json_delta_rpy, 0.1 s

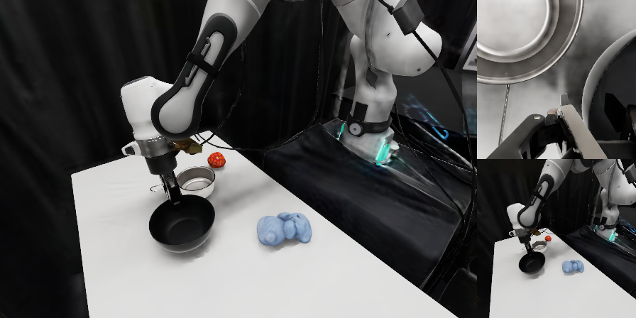R 621 -157 50, 0 21 -98, 4 98 21, 38. Camera 723 355 533, -44 -70 -56, -83 55 -3

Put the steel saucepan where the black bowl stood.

{"arm": {"position": {"x": 0.0, "y": 0.2, "z": 0.5}, "grip": 0.45}}
